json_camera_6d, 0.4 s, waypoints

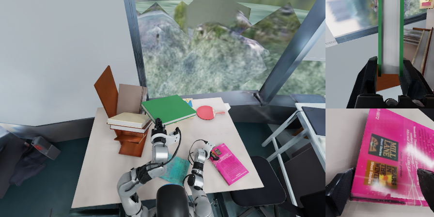R 355 321 1035, 78 21 59, 50 37 -78, 82. L -20 61 664, -8 -63 78, -18 78 61, 24. Camera 1044, -3 -65 -76
{"right": {"position": [0.355, 0.321, 1.035], "rotation": [0.388, -0.904, -0.181, 0.497, 0.370, -0.785], "gripper": 0.082}, "left": {"position": [-0.020, 0.061, 0.664], "rotation": [0.980, 0.092, 0.176, -0.181, 0.775, 0.605], "gripper": 0.024}}

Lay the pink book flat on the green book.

{"right": {"position": [0.407, 0.338, 1.024], "rotation": [0.443, -0.876, -0.190, 0.436, 0.395, -0.809], "gripper": 0.082}, "left": {"position": [-0.020, 0.061, 0.664], "rotation": [0.980, 0.091, 0.176, -0.181, 0.775, 0.606], "gripper": 0.000}}
